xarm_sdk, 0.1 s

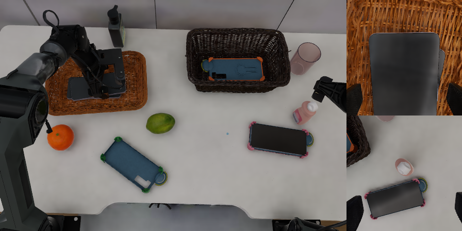R 297 -384 233, 31 -6 -95, -39 -92 -7, 99. L 423 209 56, -2 -15 -99, -98 -21 5, 91. Camera 3 1 907, 35 0 -94, 2 -100 1
right.set_servo_cartesian([296.5, -383.6, 233.1, -175.9, -18.2, -24.3])
right.set_gripper_position(841)
left.set_servo_cartesian([423.3, 208.9, 56.2, 177.0, -8.3, -77.6])
left.set_gripper_position(779)

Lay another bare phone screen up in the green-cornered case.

right.set_servo_cartesian([296.4, -383.4, 232.9, -175.9, -18.3, -24.2])
right.set_gripper_position(850)
left.set_servo_cartesian([423.3, 202.9, 42.8, 176.8, -8.7, -77.6])
left.set_gripper_position(789)
